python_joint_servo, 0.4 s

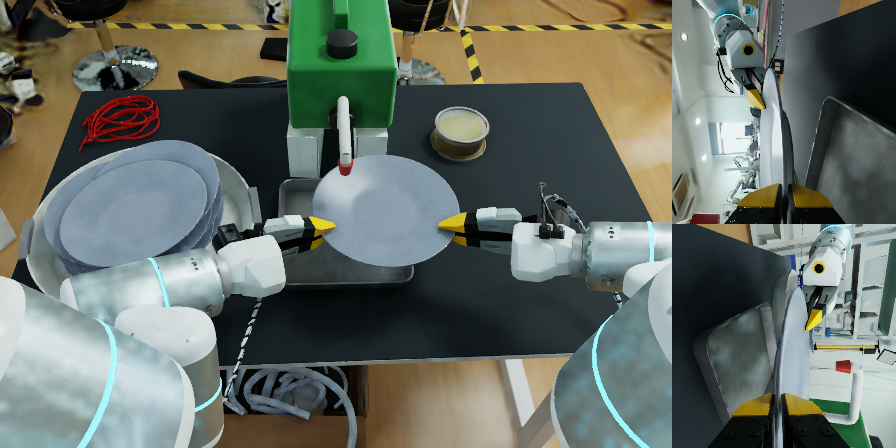R joints -83 100 -49 126 -19 58 -120, 629 -162 126, 29 91 -30, 12 28 95, 4. L joints 56 88 60 130 37 94 117, 627 31 128, 44 -87 -23, -11 20 -97, 4. Camera 57 38 845, 63 -2 -78, -2 -100 1
right.servo_j([-1.455, 1.747, -0.863, 2.206, -0.338, 1.018, -2.094])
right.gripper.move(0.004)
left.servo_j([0.977, 1.532, 1.048, 2.268, 0.639, 1.634, 2.037])
left.gripper.move(0.004)

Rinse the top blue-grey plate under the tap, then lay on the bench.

right.servo_j([-1.473, 1.776, -0.861, 2.156, -0.317, 0.924, -2.126])
right.gripper.move(0.000)
left.servo_j([0.905, 1.473, 1.106, 2.239, 0.664, 1.721, 2.032])
left.gripper.move(0.000)
